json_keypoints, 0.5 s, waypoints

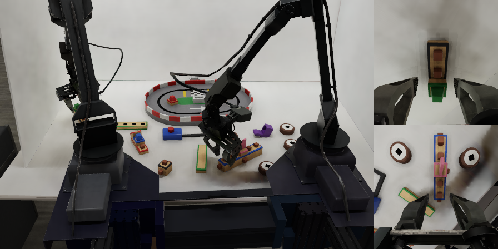R 110 -50 50, 13 -22 -97, -86 -50 0, 55. L 437 434 47, 23 12 -97, -47 88 -1, 53. Camera -723 124 713, 84 -6 -55, -7 -100 0
{"right": {"points": [94.2, -23.2, 166.3, 141.8, -31.2, 50.2, 77.5, -68.8, 50.4]}, "left": {"points": [409.8, 419.6, 163.0, 420.0, 465.6, 46.8, 454.3, 401.4, 47.2]}}

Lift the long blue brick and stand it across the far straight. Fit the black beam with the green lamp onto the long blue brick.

{"right": {"points": [98.6, -31.1, 141.2, 145.6, -39.7, 24.7, 80.0, -77.8, 25.8]}, "left": {"points": [416.7, 426.3, 135.0, 426.4, 472.2, 18.6, 461.0, 407.5, 19.1]}}
